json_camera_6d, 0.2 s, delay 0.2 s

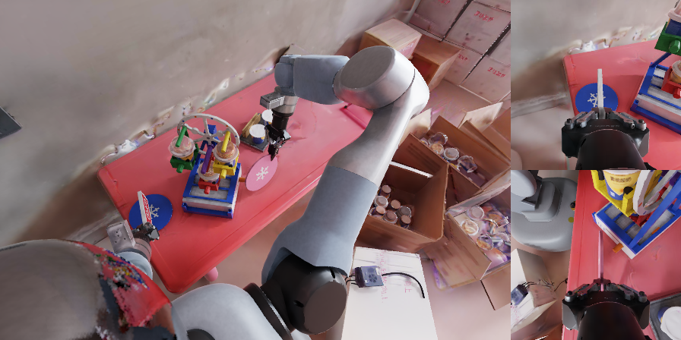R 55 -41 933, -15 78 61, -66 -54 53, 6. L -325 160 797, -26 -16 95, 93 -31 20, 11. Camera 883, 0 -55 -83
{"right": {"position": [0.055, -0.041, 0.933], "rotation": [-0.735, 0.319, -0.598, -0.660, -0.536, 0.526], "gripper": 0.006}, "left": {"position": [-0.325, 0.160, 0.797], "rotation": [-0.259, -0.939, -0.225, 0.930, -0.305, 0.204], "gripper": 0.011}}

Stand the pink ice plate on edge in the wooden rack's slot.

{"right": {"position": [0.061, -0.247, 0.952], "rotation": [-0.671, 0.709, -0.217, -0.728, -0.575, 0.373], "gripper": 0.000}, "left": {"position": [-0.325, 0.160, 0.797], "rotation": [-0.260, -0.939, -0.226, 0.930, -0.306, 0.204], "gripper": 0.000}}
